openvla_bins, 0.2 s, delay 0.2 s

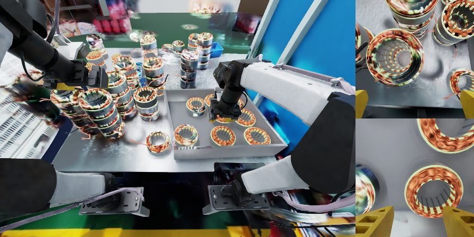R 177 5 542, 2 55 84, 100 1 -3, 50. L -286 -103 403, -2 21 98, 100 -3 2, 94. Camera 567, 1 -64 -77

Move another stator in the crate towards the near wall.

128 124 126 131 128 127 136 128 128 128 128 128 128 255
